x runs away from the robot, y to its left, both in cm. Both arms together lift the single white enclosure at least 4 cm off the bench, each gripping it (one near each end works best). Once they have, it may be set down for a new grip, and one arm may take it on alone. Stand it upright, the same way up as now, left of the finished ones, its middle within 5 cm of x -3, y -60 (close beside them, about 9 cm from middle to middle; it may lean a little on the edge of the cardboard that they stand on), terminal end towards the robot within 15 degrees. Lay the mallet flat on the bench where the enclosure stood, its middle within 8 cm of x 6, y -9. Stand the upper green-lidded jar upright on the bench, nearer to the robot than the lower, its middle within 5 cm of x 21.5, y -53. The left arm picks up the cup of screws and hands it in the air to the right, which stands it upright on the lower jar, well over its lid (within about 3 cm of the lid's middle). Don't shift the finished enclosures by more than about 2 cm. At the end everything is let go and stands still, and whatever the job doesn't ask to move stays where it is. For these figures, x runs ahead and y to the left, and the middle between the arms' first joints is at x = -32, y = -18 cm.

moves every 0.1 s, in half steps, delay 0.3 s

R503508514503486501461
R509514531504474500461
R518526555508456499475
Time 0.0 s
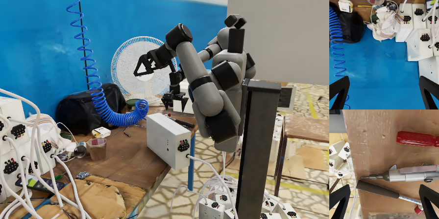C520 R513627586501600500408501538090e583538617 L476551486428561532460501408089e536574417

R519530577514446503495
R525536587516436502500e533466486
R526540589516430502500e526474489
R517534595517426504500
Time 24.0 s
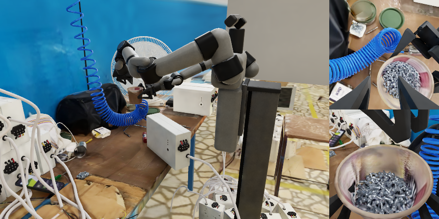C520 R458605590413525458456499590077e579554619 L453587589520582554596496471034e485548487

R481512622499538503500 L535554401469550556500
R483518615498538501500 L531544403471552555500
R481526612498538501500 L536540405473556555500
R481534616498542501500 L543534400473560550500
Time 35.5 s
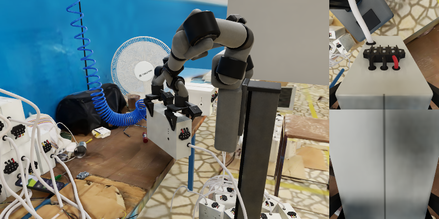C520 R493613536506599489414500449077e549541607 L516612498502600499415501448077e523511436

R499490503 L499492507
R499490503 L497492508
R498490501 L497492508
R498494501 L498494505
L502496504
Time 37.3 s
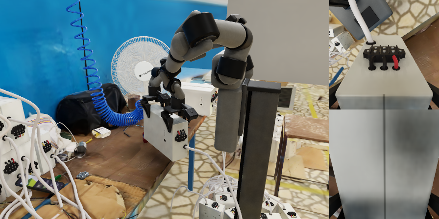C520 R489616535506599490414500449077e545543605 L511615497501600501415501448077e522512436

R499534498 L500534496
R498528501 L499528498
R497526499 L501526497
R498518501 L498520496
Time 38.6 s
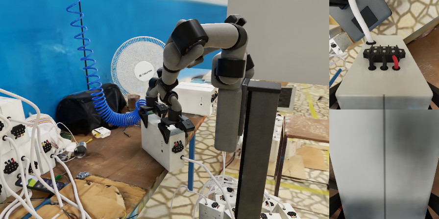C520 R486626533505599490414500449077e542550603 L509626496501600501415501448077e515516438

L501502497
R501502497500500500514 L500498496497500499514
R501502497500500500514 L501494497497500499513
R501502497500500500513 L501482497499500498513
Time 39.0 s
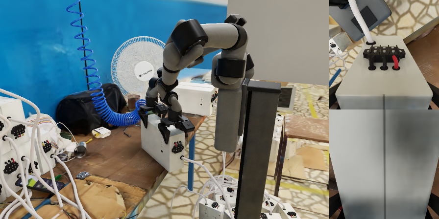C520 R486626533505599490414500449077e542550603 L509626496501600501415501448077e515516438

R506504504 L501470497
R515504485498500496500 L500440496
R525504466 L507414491
R534502447494500496500 L505422448
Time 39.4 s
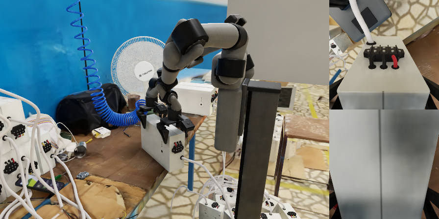C520 R486626532504599490414498448089e541550602 L508625495502600500415501447088e517515437

R536500440491498495500 L508444408
R534500445494500496500 L511470385
R536502446493500494500 L511478396
R531500450494498496500 L511486422
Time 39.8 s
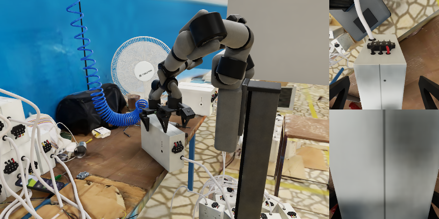C520 R491627525506599487414499448089e539552601 L509610486502600500414502449088e533513430

R523500462 L508488447
R515498479 L506492478
R505498491 L506496493
L506498500
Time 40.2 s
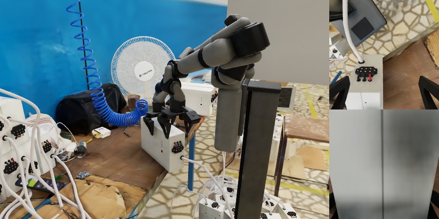C520 R496628517508599485414499448089e537555598 L510607470502600500415502448088e552517421

L505498502
L507500501
L506500500
hold
hold
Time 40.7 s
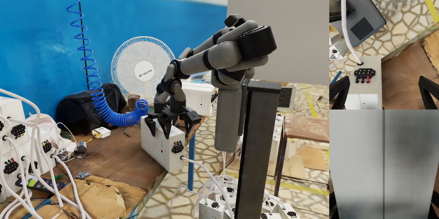C520 R497628515508598484415499448089e536555597 L510607468501600500415501448088e556518420

hold
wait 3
R500500500500500500460
R500498500500500500460
R499498498500500500460
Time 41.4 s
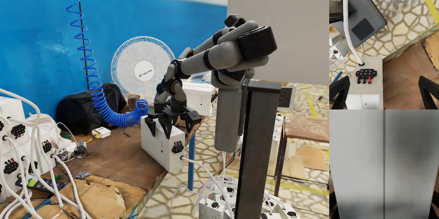C520 R497628515509598484415499448089e536555597 L511607468502600500415502448088e556519420

R500500500500500500460
R500500500500500500460
hold
hold
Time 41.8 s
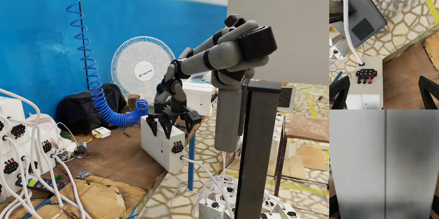C520 R497628515509598484415499448077e536555597 L511607468502600500415502448088e556519420

R500478500
R500456500
R500436496 L499500503
R489418494500498506490 L499500503
R482408503498494512490 L497502508501500502500
R491408519498490510490 L496504510502498504500
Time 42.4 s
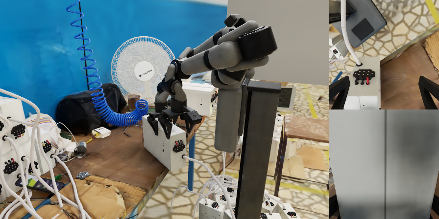C520 R500626516512598485414503450077e537554598 L511607468502600500415502448088e556519420

R509436559500482504490 L492504516504498505500
R519462594502478504490 L492504523
R523476614502478504490e603432555 L489506526504500505500
R520476617502478506490e606428541 L488506529505498507500
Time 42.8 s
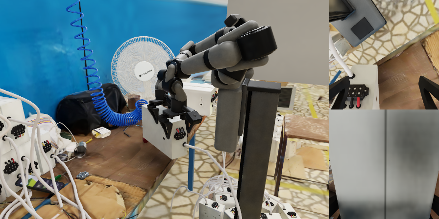C520 R500611519511598484418500443077e543545603 L511607470501600501416501446088e556518420

R518472612501476508490 L486510545509496507500
R521474613503476507490 L480514560512496508500
R535478622507474501490 L478518572513494510500
R543488631510474498460 L477520576513490510500
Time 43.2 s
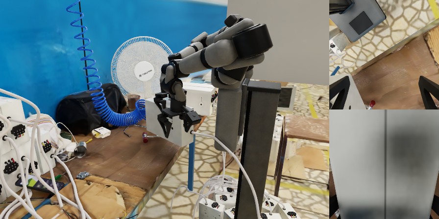C520 R506610538513598484425499433077e559537611 L509608474498600504416500445088e552517421

R549490625509474496460e576458497 L474522589515488511500
R550490609504476498460e566464492 L473524598515486511500
R539486605503478503490 L473528607515482511500
R533482605504478505490 L474532615515480511500
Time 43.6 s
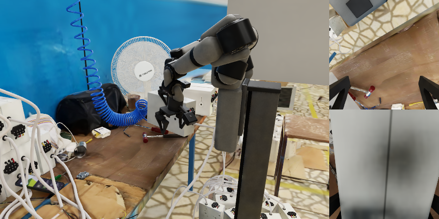C520 R513609564514598487437499422079e577529614 L504611492489598515420500440088e539515425

R538488612503482503490 L479536621515474509500
R541492615503484501490 L482538624511470506500
R544494612504486500490 L492540627509464501500
R542492608503486501490 L498542626506458500500
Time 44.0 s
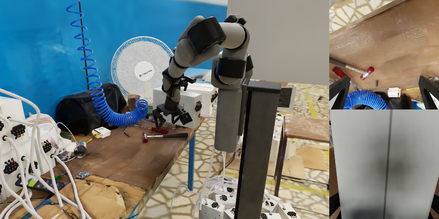C520 R520608584515598488447498415079e587525613 L498616514476594524431501428088e520517435

R537492606502490504490 L513544625501448491500e391612608
R532488608502492506490 L523546625498440484500e407632621
R532488610504490505490 L534550620495434476500
R535494607503490501490 L543550614492432475500
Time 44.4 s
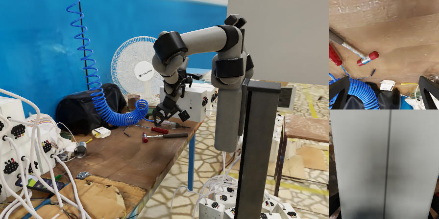C520 R529610603518598491455500411078e592525613 L494621536468592521452503412088e501528450

R531512591510494498490 L538556601493444479500
R525524576516496496490 L538570586494454481500
R515530548516496496490 L527570545495472487500
R504526531516498498490 L518558518497488493500
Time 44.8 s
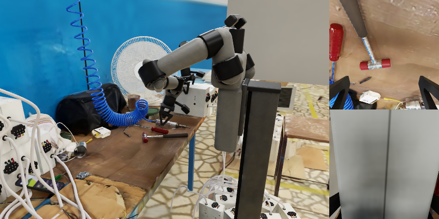C520 R537612626518598495461502408078e593527615 L498631562474597503501504400088e488553475

R492506518512498502490 L514528507e504510516
R490490513507498501490 L502514504e502498510
R490480513505498502490 L503502503
R490480513505498502490 L498498505
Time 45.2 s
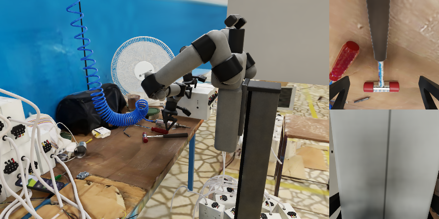C520 R541621631522598502461510408078e592530616 L501643567480598497513500401088e489563486

R492478512503498503490 L497500503
R492478512506498504490 L499500503
R490482513506498504490
R493486514
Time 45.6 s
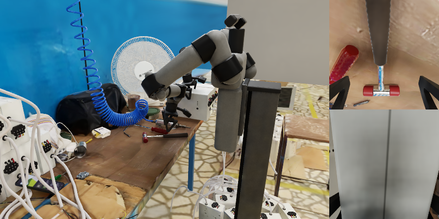C520 R540621631523597502462511408078e592530616 L501643567480598497513500401088e489563487

R497492508
R503498503
R503500501
hold
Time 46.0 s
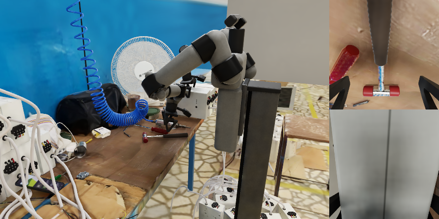C520 R539618632520598504462512408078e592529616 L501643567480598497514500401088e489563487

hold
hold
hold
hold
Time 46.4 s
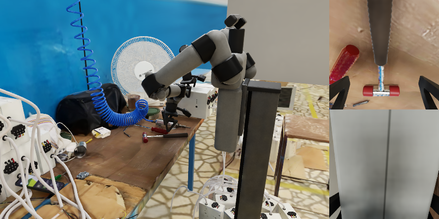C520 R539618632521598504462512408078e592529616 L501643567480598497514500401088e489563487

R500512500 L492522506500502500461
R500524500 L484544509500502500461
R500532500 L492560506500502500474
R500532496 L505564502501504497495
R497526493 L512550502
R493522494 L511538500
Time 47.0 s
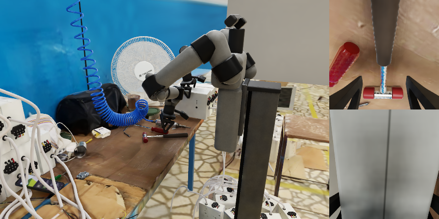C520 R540621634521598506462513408078e592530616 L497649568479598497516501401046e490566488

R494520496 L510518502
R495522498 L510510502
R497516497 L506504500
R497510497 L506504500
